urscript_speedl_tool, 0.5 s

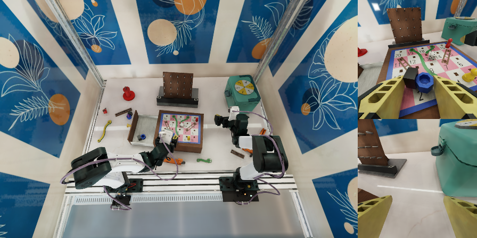R 270 883 532, -21 42 88, 98 13 17, 93. L -55 850 388, 30 33 89, 95 1 -32, 49. Camera 973, -1 87 50, 100 1 0

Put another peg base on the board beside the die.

speedl(in_tool([0.000, 0.000, 0.000, 0.00, 0.00, 0.00]), a=5) # right
rq_move(0) # right
speedl(in_tool([-0.002, 0.000, 0.000, 0.00, 0.00, 0.00]), a=5) # left
rq_move(233) # left
